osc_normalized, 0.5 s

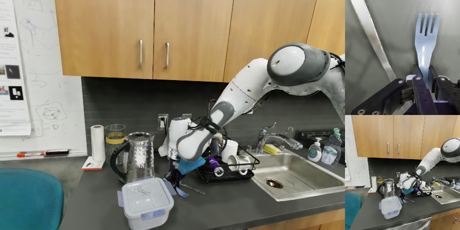R 601 107 136, 0 -1 -100, -13 99 0, 14. Camera 55 516 670, 80 -54 -26, -55 -84 6

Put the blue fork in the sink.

[-0.265, -0.185, 0.266, -0.007, 0.030, -0.015, 0.99]
